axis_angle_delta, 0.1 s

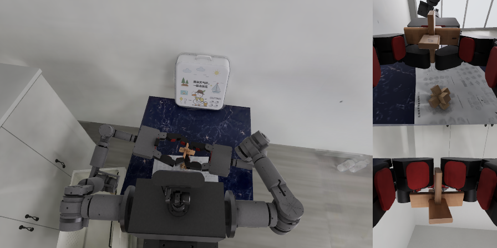R 382 8 152, 18 98 -7, -98 18 0, 1. L 371 -6 190, -15 -97 -20, -98 17 -7, 68. Camera -156 -29 1333, 54 2 -84, 4 -100 1

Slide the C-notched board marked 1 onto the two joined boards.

right position: 0.0 0.0 -0.1; rotation: -0.14 -0.97 -0.22 0.1; gripper: 0.0
left position: -0.1 -0.5 0.0; rotation: -0.37 0.56 -0.74 0.5; gripper: 5.6
